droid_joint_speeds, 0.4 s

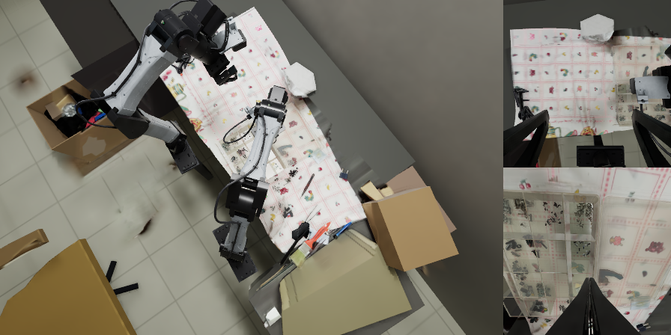R joints 44 125 112 -75 0 -51, 309 69 97, 1 2 -100, 100 9 1, 2. L joints 13 77 98 -84 5 12, 274 276 304, 45 0 -89, -1 -100 -1, 98. Camera 119 -153 1016, 9 16 -98, 87 -50 0

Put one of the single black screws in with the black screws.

[0.01, 0.05, -0.26, 0.28, 0.01, 0.02, 1.00, 0.00, 0.00, 0.00, 0.00, 0.00, 0.00, 0.00]
